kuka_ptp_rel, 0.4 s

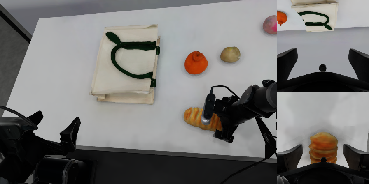R joints 30 113 -33 57 14 -98, 200 -129 24, 4 22 -97, -97 26 2, 89. L joints -2 -1 -27 -5 61 6, 111 291 301, 87 -11 -49, 13 99 0, 99. Camera -4 1 726, 40 21 -89, 9 -98 -18

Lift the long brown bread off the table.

R: PTP_REL {A1 0.07, A2 -0.04, A3 0.19, A4 1.40, A5 -0.21, A6 -1.24}
R: GRIP(39.7)
L: GRIP(88.0)
